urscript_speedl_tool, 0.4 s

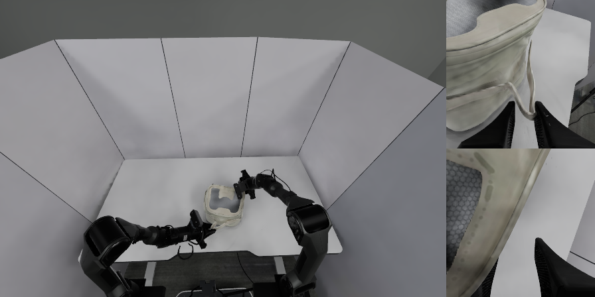R 107 795 508, -32 84 43, -32 -53 79, 36. L -40 819 298, 81 49 33, 45 -15 -88, 19. Camera 904, 1 71 70, 100 -1 0

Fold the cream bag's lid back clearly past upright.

speedl(in_tool([0.004, -0.041, -0.065, -0.11, -0.10, 0.27]), a=5) # right
rq_move(143) # right
speedl(in_tool([-0.001, 0.001, -0.001, -0.01, 0.01, 0.01]), a=5) # left
rq_move(238) # left
